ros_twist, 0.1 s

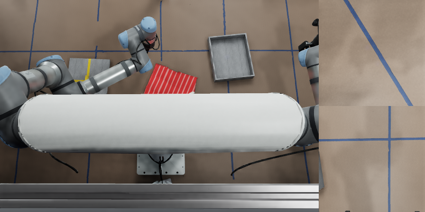R 456 -765 250, -6 2 -100, -2 -100 -2, 89. L 554 72 80, -1 7 -100, 85 -53 -4, 89. Camera -155 -6 1602, 25 1 -97, -1 -100 -1

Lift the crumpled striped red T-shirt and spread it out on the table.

right_twist: {linear: {x: 0.000, y: 0.000, z: 0.000}, angular: {x: 0.00, y: 0.00, z: 0.00}}
right_gripper: {position: 0.089}
left_twist: {linear: {x: -0.149, y: -0.249, z: 0.016}, angular: {x: -0.15, y: -0.03, z: 0.36}}
left_gripper: {position: 0.089}
